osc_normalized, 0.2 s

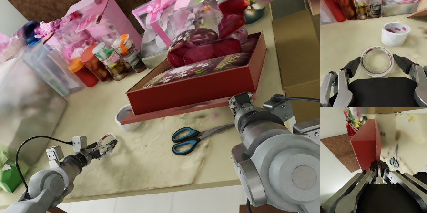R 531 -78 217, 81 41 -41, -48 6 -88, 9. L 662 464 20, 82 -7 -57, -8 -100 0, 89. Camera 91 -242 705, 63 46 -63, 12 -86 -50

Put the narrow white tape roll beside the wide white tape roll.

[0.000, 0.000, 0.000, 0.000, 0.000, 0.000, 1.00, 0.005, 0.004, -0.031, 0.000, 0.000, 0.000, -0.19]
